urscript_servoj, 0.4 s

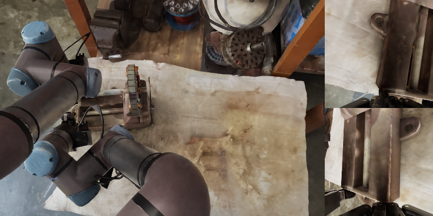R joints 144 -52 105 -168 -115 306, 388 311 20, 57 7 -82, -80 -20 -57, 0. L joints 87 -71 115 -125 -98 -114, 475 328 22, -18 -12 -98, -91 -36 22, 0. Camera 75 -14 1010, 38 5 -92, 12 -99 0
servoj([2.5075, -0.9128, 1.8406, -2.9377, -2.0039, 5.3480]) # right
rq_move(255) # right
servoj([1.5138, -1.2311, 2.0147, -2.1759, -1.7171, -1.9879]) # left
rq_move(254) # left

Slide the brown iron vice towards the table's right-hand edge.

servoj([2.4925, -0.9284, 1.8669, -2.9543, -2.0020, 5.3350]) # right
rq_move(254) # right
servoj([1.4928, -1.2333, 2.0111, -2.1756, -1.7220, -2.0081]) # left
